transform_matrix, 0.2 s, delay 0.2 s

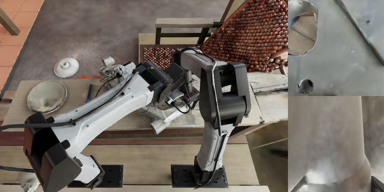R 293 -185 37, -33 -26 -91, 82 40 -41, 56. L 269 62 194, 49 44 -76, 62 -78 -5, 71. Camera -7 6 696, 46 1 -89, 0 -100 -1
right matrix: -0.469 0.820 -0.327 0.293 0.879 0.397 -0.264 -0.185 -0.087 -0.412 -0.907 0.037; gripper: 0.056
left matrix: 0.613 0.622 0.487 0.269 0.445 -0.781 0.438 0.062 0.653 -0.052 -0.756 0.194; gripper: 0.071

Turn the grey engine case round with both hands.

right matrix: -0.443 0.836 -0.324 0.281 0.895 0.391 -0.215 -0.188 -0.053 -0.385 -0.921 0.030; gripper: 0.021
left matrix: 0.567 0.616 0.546 0.269 0.378 -0.784 0.492 0.067 0.732 -0.072 -0.678 0.198; gripper: 0.036
